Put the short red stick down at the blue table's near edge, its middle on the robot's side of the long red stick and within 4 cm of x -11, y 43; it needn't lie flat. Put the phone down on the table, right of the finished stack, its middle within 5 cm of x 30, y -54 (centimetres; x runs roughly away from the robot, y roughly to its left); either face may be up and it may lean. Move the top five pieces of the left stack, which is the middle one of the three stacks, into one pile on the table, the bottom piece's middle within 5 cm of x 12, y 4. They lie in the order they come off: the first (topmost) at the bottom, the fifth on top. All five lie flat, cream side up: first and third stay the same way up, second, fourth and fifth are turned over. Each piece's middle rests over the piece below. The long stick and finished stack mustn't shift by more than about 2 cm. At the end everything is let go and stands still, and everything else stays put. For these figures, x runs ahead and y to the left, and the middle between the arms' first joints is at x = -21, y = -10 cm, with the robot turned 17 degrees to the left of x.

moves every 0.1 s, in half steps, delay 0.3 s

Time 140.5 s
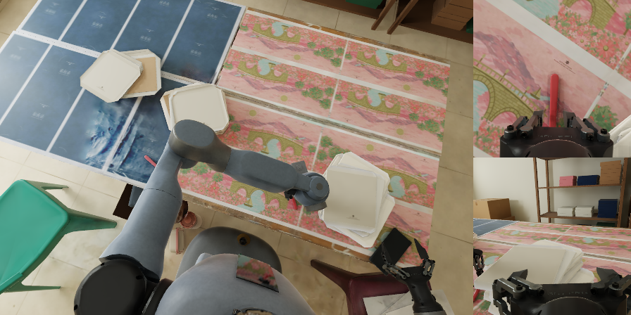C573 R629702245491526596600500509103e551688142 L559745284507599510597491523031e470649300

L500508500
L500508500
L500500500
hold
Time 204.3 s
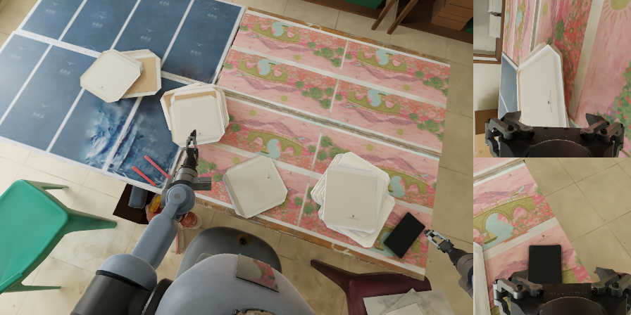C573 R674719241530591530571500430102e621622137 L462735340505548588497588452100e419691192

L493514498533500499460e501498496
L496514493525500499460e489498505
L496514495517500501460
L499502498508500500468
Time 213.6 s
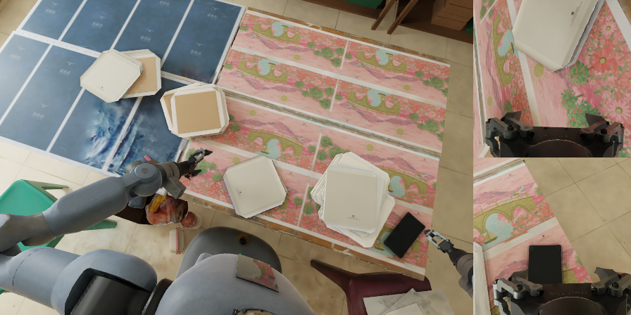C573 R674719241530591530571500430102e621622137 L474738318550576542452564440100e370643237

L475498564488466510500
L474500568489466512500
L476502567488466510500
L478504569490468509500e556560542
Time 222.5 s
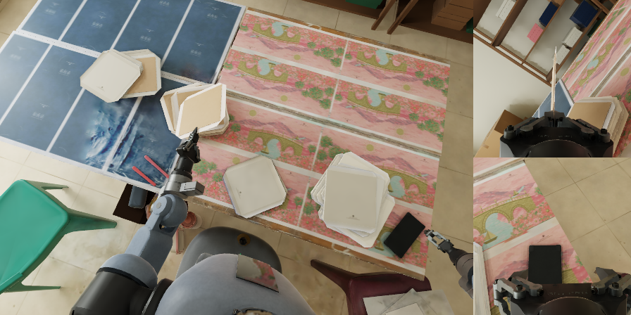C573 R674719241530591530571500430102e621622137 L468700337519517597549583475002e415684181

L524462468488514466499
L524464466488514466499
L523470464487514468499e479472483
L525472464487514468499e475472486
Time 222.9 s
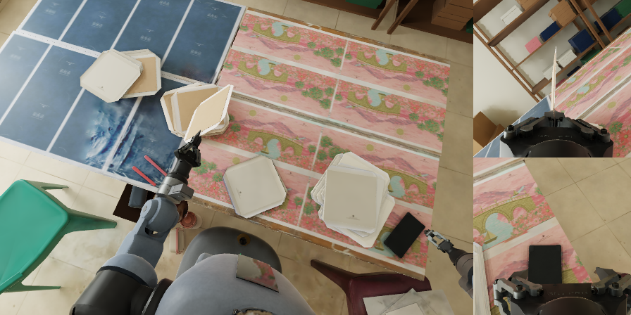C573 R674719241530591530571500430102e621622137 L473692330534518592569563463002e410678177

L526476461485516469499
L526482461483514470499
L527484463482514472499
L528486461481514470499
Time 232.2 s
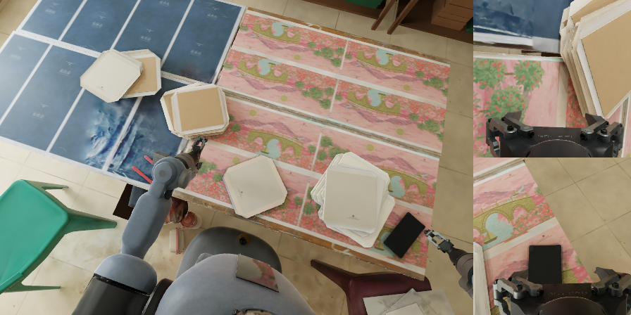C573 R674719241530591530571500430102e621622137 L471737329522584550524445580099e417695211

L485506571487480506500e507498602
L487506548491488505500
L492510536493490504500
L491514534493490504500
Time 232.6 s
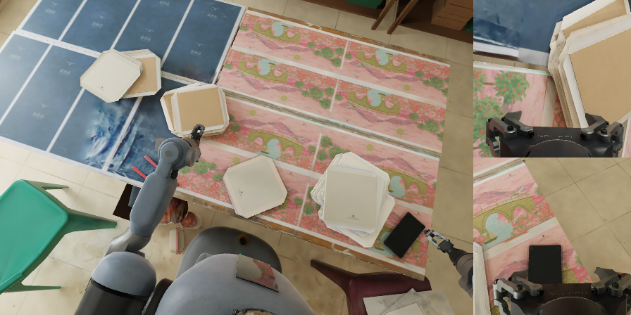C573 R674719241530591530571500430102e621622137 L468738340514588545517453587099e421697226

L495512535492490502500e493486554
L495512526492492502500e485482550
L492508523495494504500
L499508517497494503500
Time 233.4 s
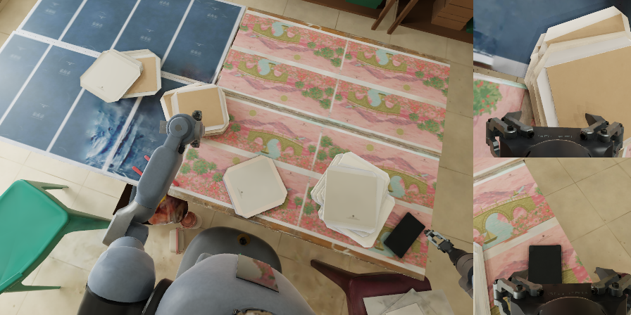C573 R674719241530591530571500430102e621622137 L465741352504592539508460592099e422694245

L499504511496496501500
L500502508
L501502504e489492512
Le488492508
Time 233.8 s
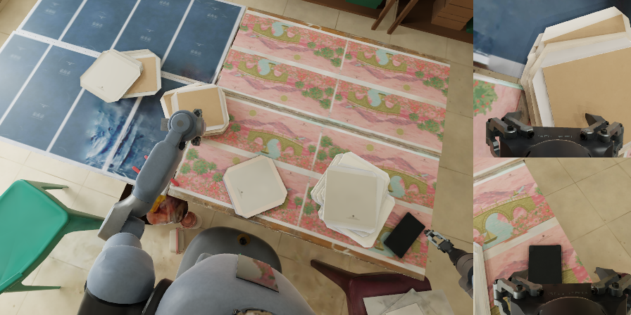C573 R674719241530591530571500430102e621622137 L464742354503593538506462592099e419692249

hold
hold
hold
L500510500
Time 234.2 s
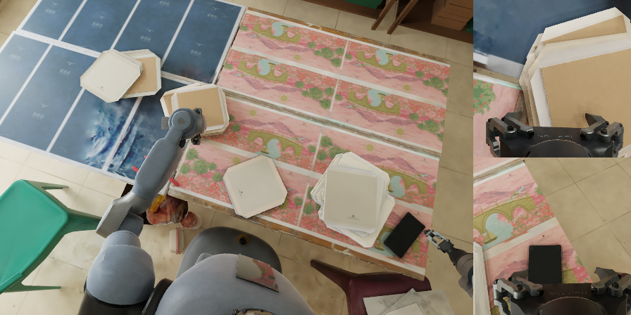C573 R674719241530591530571500430102e621622137 L464742355502593537506463593099e418690251

L500520500
L502518487
L505510474
L506510463e479496483
L505510461e477496484
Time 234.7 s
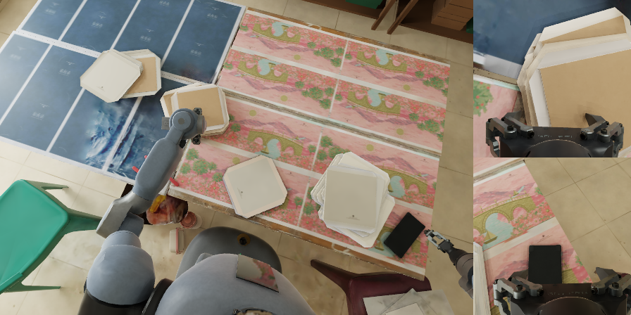C573 R674719241530591530571500430102e621622137 L464743356502592538505462592100e418691250

L505508461
L507508460
L506508463
L506508463
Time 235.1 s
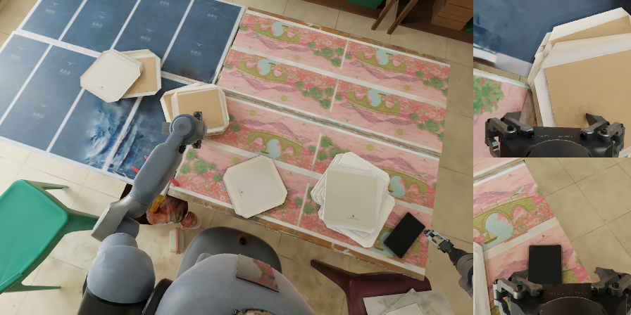C573 R674719241530591530571500430102e621622137 L465744351502592538505462592101e415690248

L505508461
L505508461
L505508461
L505508461
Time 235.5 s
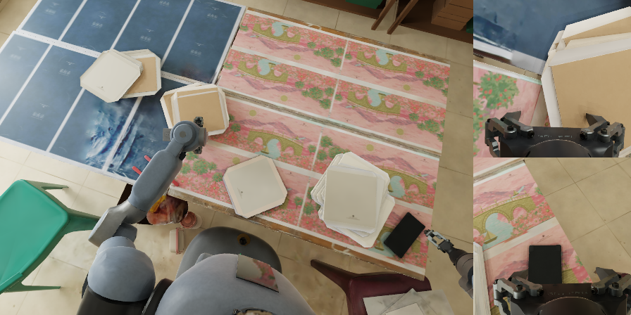C573 R674719241530591530571500430102e621622137 L466744346502592538505462592101e414691245

L505508461
L506508463
L504508463
L504506463e506508469
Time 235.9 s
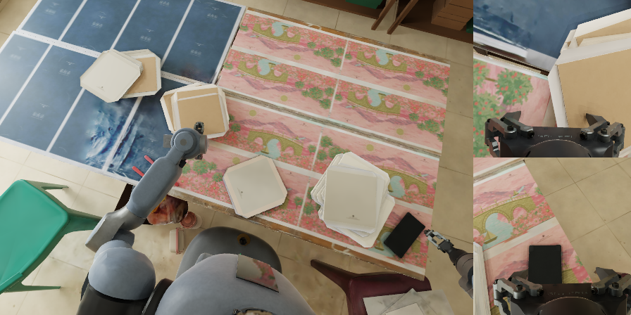C573 R674719241530591530571500430102e621622137 L467744340502592538505462592101e412691240

L504496470e508508477
L507486479
L502482499516500499500
L498484515533500499500
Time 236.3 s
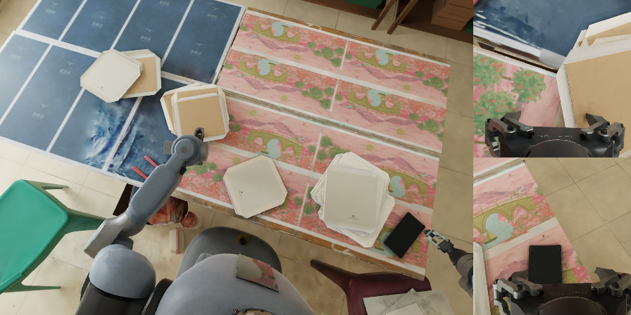C573 R674719241530591530571500430102e621622137 L467744334502593538505462592101e412692235

L500492506534502496500e519516399
L499490511536500496500e534518393
L500492506534498496500
L496492509535500498500
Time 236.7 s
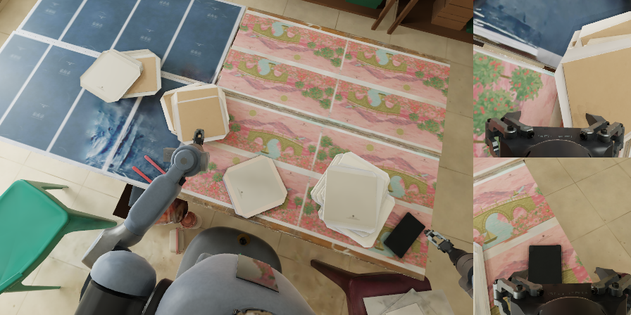C573 R674719241530591530571500430102e621622137 L468741335503586551505449586100e412692227

L497490511535500498500e525498414
L496496507535500498500e529496421
L496498507534500496500
L494500508533500499500
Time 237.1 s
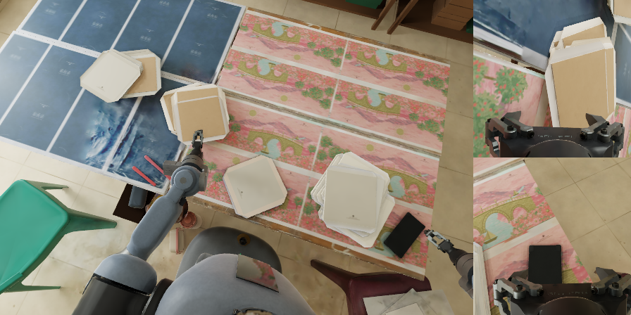C573 R674719241530591530571500430102e621622137 L468738339504571571504429571100e415694210

L497506503518500499500
L498512494
L499504498
hold
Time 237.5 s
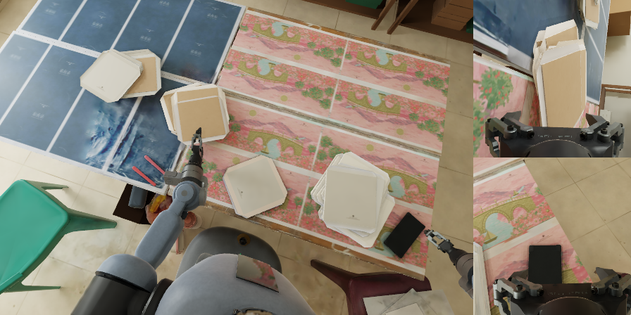C573 R674719241530591530571500430102e621622137 L467735342505548588503412548100e420693197

hold
L499498504515500500460
L496498509531500499460
L496514499533500499460
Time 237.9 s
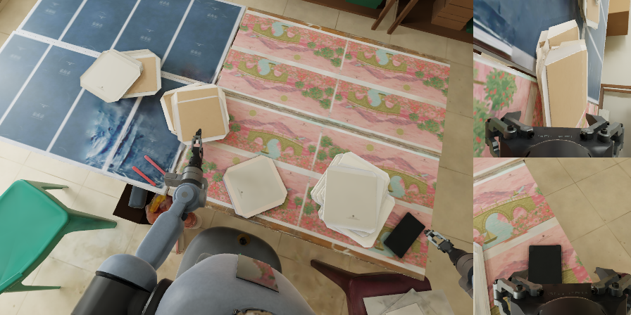C573 R674719241530591530571500430102e621622137 L467736341506547588503412547100e420692195

L496518495532498497460e498498494
L496514493525498499460e488498508
L496514495517500501460
L500500500508500500468
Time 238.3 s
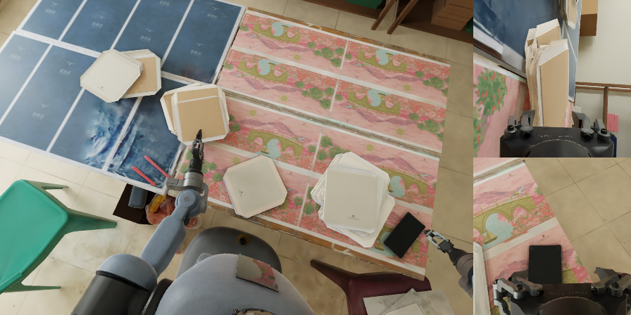C573 R674719241530591530571500430102e621622137 L467733343506526596501403526053e423692192

L502496499500500500482
L500474500e471492508
L499462498e464488506
L501440498
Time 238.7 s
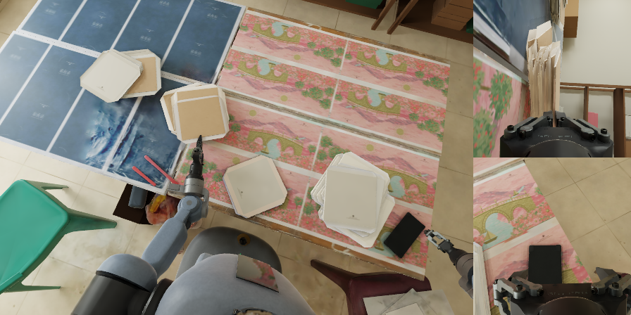C573 R674719241530591530571500430102e621622137 L467734343506515599501401515005e421692193

L503422497
L502436499
L502470501
hold
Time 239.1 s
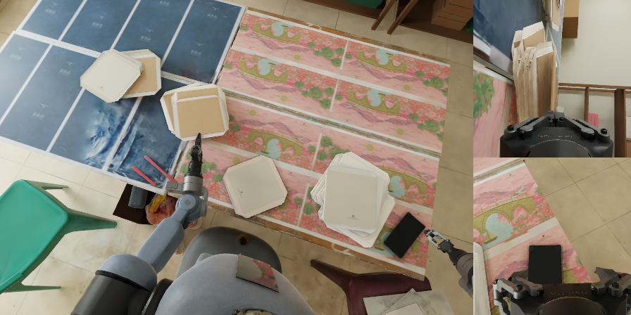C573 R674719241530591530571500430102e621622137 L466726343505517598501401517002e417690194

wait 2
L499478498501504516499
L501458496501508533499
L507442494504512536499e471484500
L514444490504514534499e483486490
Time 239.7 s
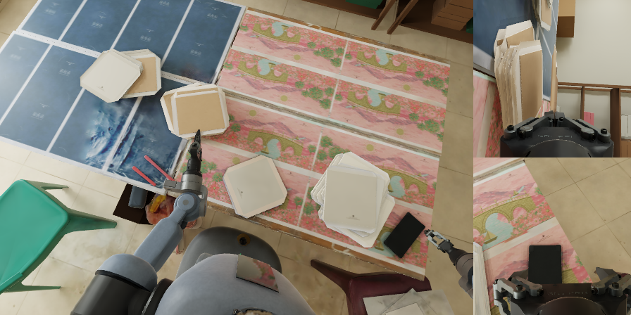C573 R674719241530591530571500430102e621622137 L467720343506516599503401516002e414689193

L510450485503514532499
L510448485506516534499
L515452481506518534499
L519456478506520534499e463470496
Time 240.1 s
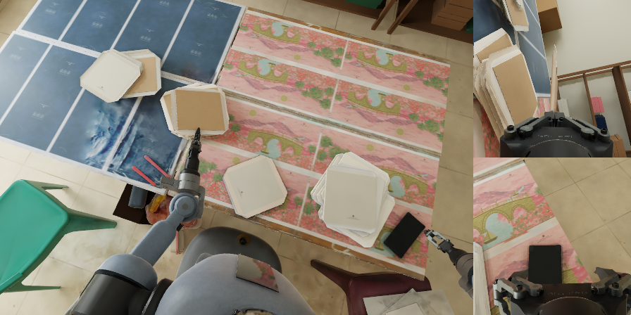C573 R674719241530591530571500430102e621622137 L468710341510517598530406513002e408686194

L520458476507522531499e465468493
L516460475507520531499
L518462474507520531499
L519462474509522531499
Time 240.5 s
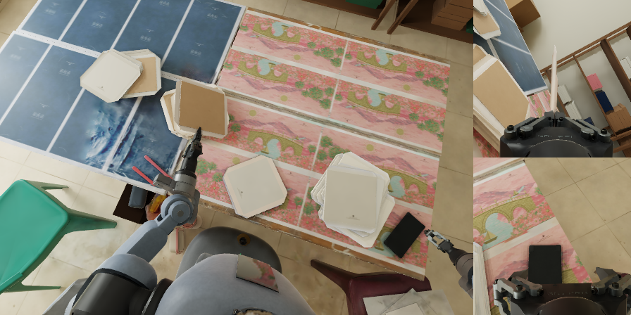C573 R674719241530591530571500430102e621622137 L471702337519516597554416504002e398679196

L519466472511524530499
L521468471511524530499
L522472469511524530499
L522474469510522528499
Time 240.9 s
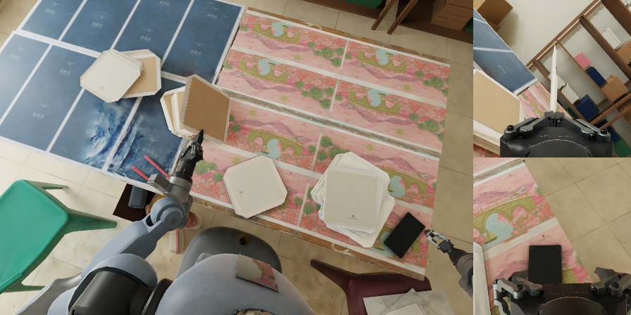C573 R674719241530591530571500430102e621622137 L474695332530516594572431489002e388670198

L524478466512524528499e469452507
L524478466514524527499e471452506
L522484467514524527499
L523486464514524527499
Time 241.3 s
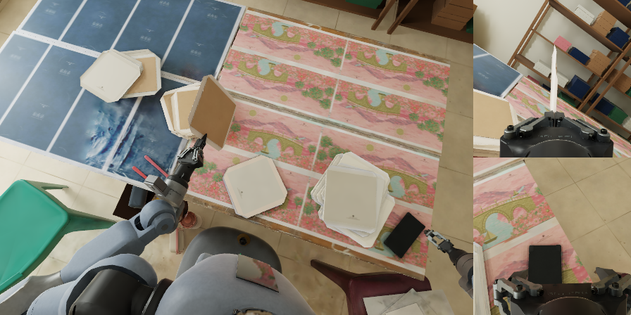C573 R674719241530591530571500430102e621622137 L478690326542517589582450471002e379659201

L523488464516524527499
L525490464516524527499
L523494464518524526499
L525496464517524524499e488468508
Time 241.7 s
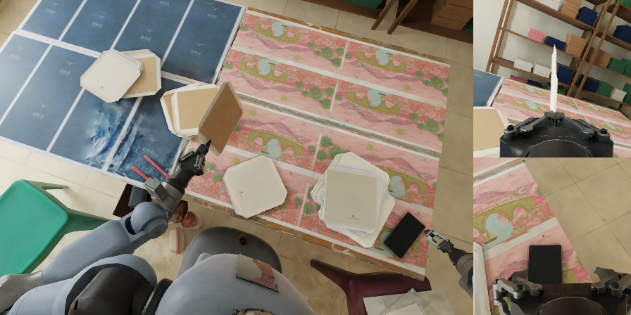C573 R674719241530591530571500430102e621622137 L482687320552517584583468455002e373650204

L523500464519522524499e491476505
L523502464519522524499
L523506464521522523499
L523508464523522522499
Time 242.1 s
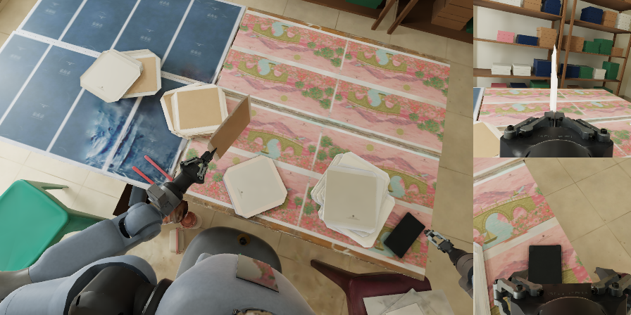C573 R674719241530591530571500430102e621622137 L488686312564517575577494436002e369641207

L521514465521522523499
L521516465521520523499
L521520465525518522499e501504502
L521526465525518522499e503512497
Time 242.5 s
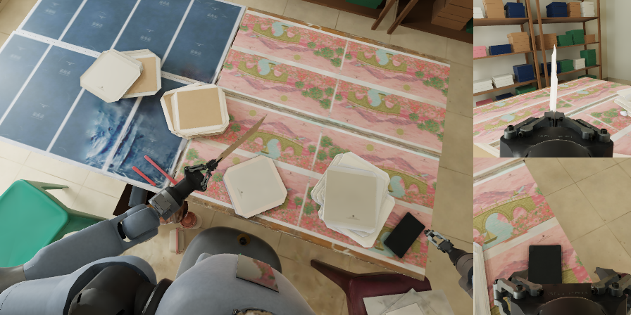C573 R674719241530591530571500430102e621622137 L492687304572517567565518426002e368637210

L518528470525516522499
L519528472527514521499
L518534474529512521499
L518536474529512521499
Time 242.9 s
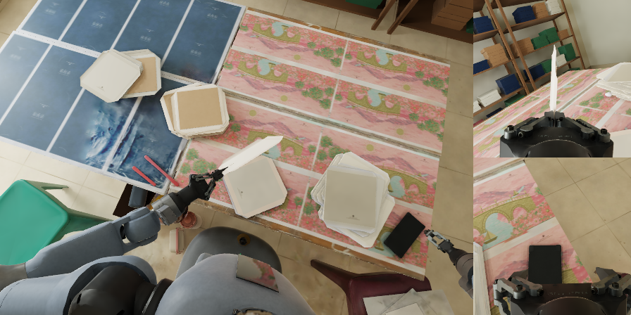C573 R674719241530591530571500430102e621622137 L497691297578518559548542423002e368637211

L514540477529508521499
L514542477529506521499
L513548480529506521499
L510548485529506521499
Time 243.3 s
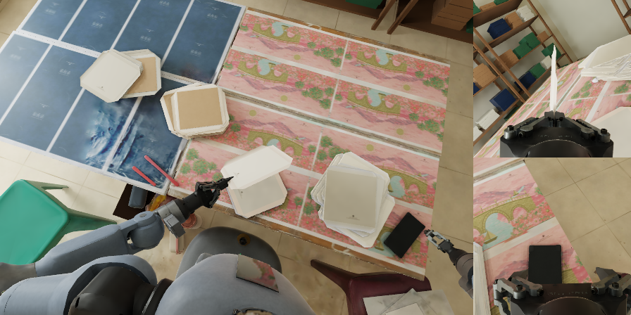C573 R674719241530591530571500430102e621622137 L501698290581518555532565431002e369642211

L507554488529506523499e522540475
L507554490531506522499e524540474
L504558493531506520499
L501558498531506520499
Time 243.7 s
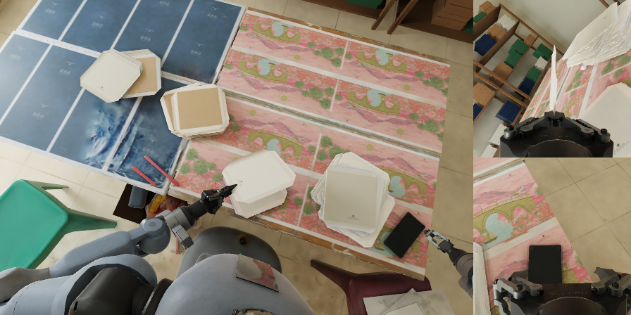C573 R674719241530591530571500430102e621622137 L504707286581519555517583447002e372649208

L498562501529504523499
L499558502529504521499
L499536502516502512499
L497532505513502511499
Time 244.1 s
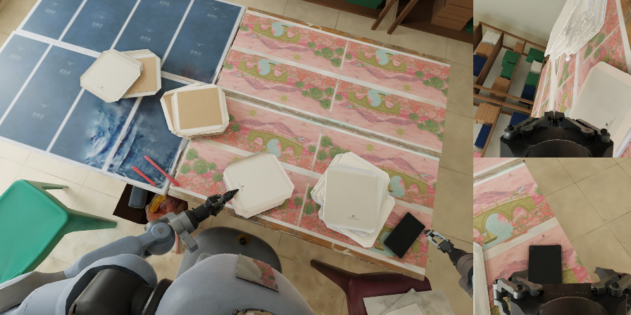C573 R674719241530591530571500430102e621622137 L505719284581519555500595467002e376656205

L499530502518504511499
L497532503515502510499
L499526502511502509499
L501514502507502504499
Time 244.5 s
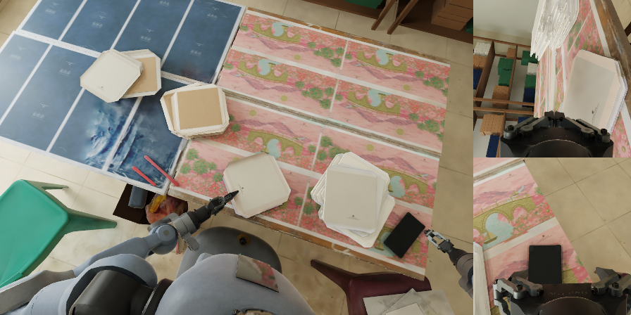C573 R674719241530591530571500430102e621622137 L505727284581519555489598482002e379661205

L499510502
L501512502
L502512501
L501510502
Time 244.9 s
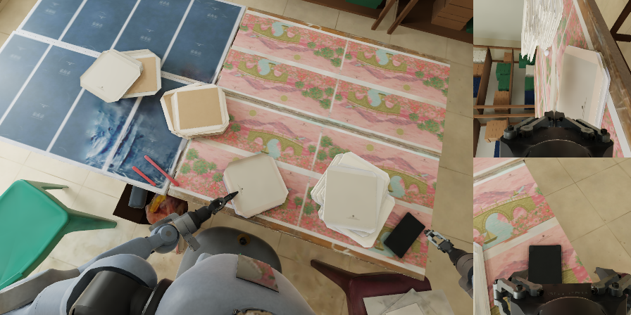C573 R674719241530591530571500430102e621622137 L505731284581520555484598489002e381663205

L500510500
L500510500
L502506499
hold
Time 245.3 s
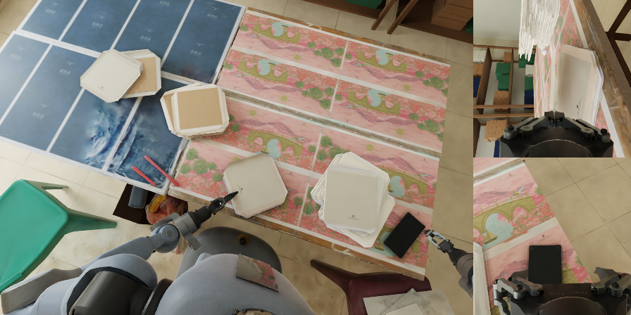C573 R674719241530591530571500430102e621622137 L505734284581519555484598489002e382665205

hold
hold
hold
hold
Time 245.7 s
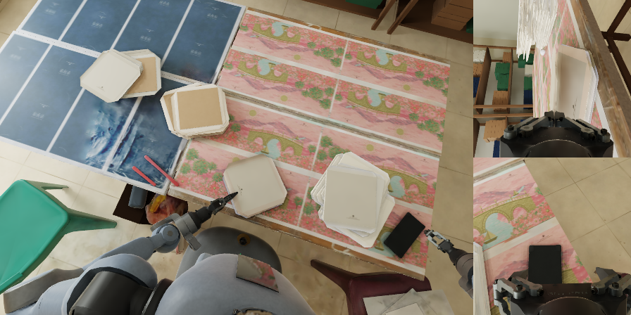C573 R674719241530591530571500430102e621622137 L505735284581519555484598489002e382665205

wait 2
L500504500497500503517
L500508500496500507517
L496518499490500515513
L491528496485498521500
L485522492485498521500
L483516486487500518500
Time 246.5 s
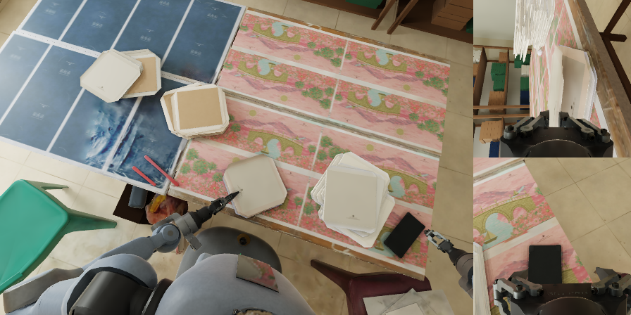C573 R674719241530591530571500430102e621622137 L505737284580524554480597486016e382665205

L472508481491500513500
L464502477495500506500
L454502472495500506500
L454498476496498507500
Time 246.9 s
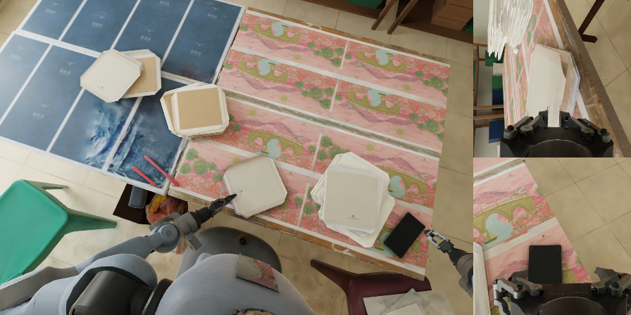C573 R674719241530591530571500430102e621622137 L502742282575540552467591477017e378660207

L470496484497498505500
L473466501491490511500
L461438515485482521500
L484442509493492510500
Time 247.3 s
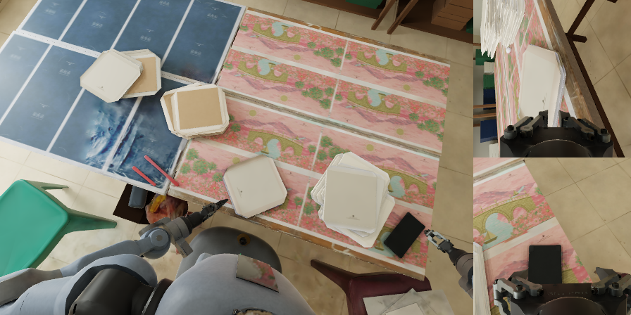C573 R674719241530591530571500430102e621622137 L494742277574545551463589474017e374653207

L506472498
hold
hold
hold
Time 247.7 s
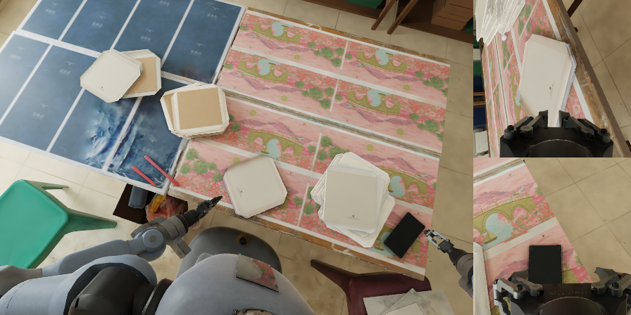C573 R674719241530591530571500430102e621622137 L489734279565554553458584466017e369642211

L475464515495494506540
L453426532492490509540
L454400536494490508540
L455404532494490508540
L477444513495496504540
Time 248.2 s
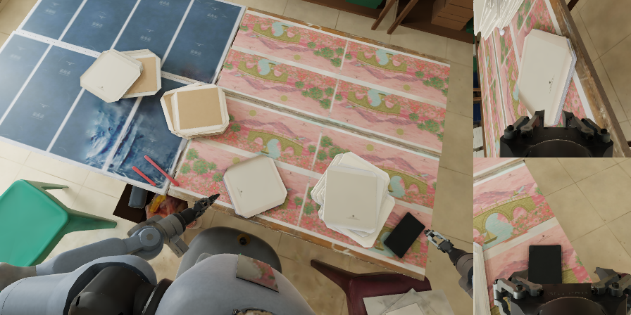C573 R674719241530591530571500430102e621622137 L484730281562558553457582462037e368636213

L494480502500500500532
L498502499500500500516
L498500501500498500506
hold
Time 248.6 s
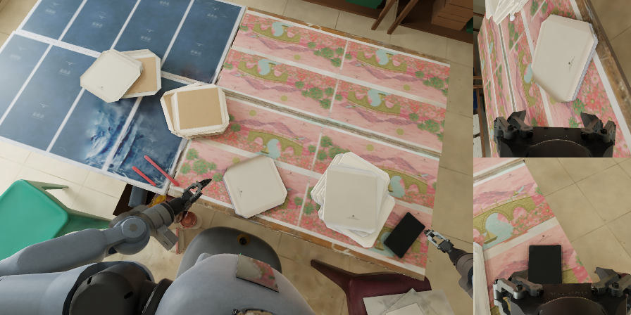C573 R674719241530591530571500430102e621622137 L478715287557562554456579457092e364619216

hold
hold
hold
hold
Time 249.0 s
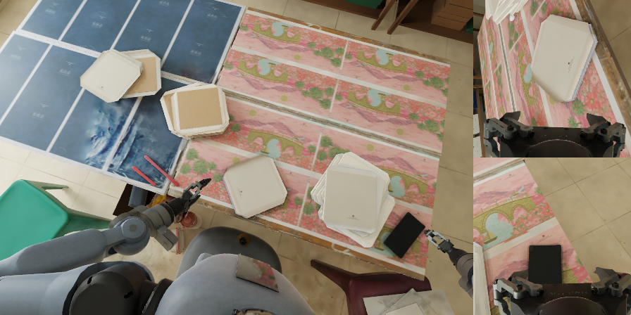C573 R674719241530591530571500430102e621622137 L477715287557561555456579457102e364618216

hold
hold
hold
hold
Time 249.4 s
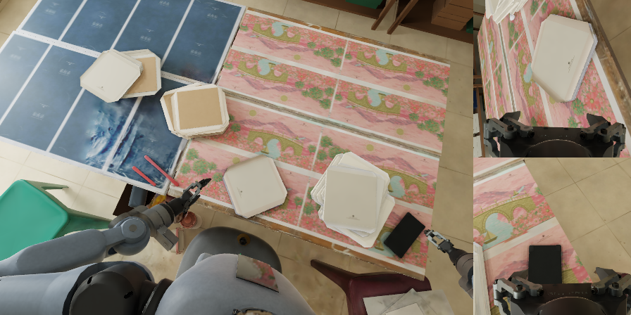C573 R674719241530591530571500430102e621622137 L477715287557562555456579457102e365618216

hold
hold
hold
hold
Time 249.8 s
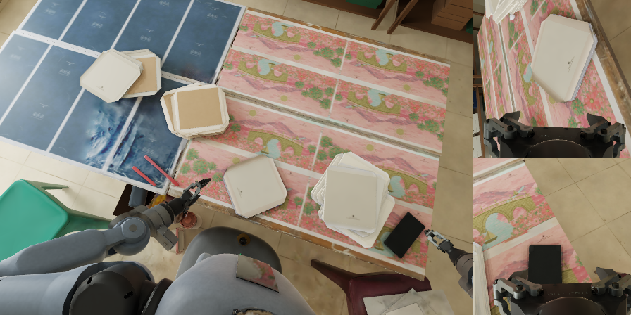C573 R674719241530591530571500430102e621622137 L477715287557562555456579457102e365619216

done
